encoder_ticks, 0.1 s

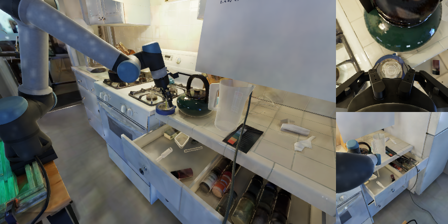R joints -220 -71 104 -141 -87 -10, 584 -290 245, 27 -14 -95, -48 -88 0, 63. Camera 65 -762 570, 65 59 -48, 68 -73 2
-450,1243,3237,442,1063,1933,63

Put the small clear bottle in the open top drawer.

-449,1243,3237,441,1063,1934,59
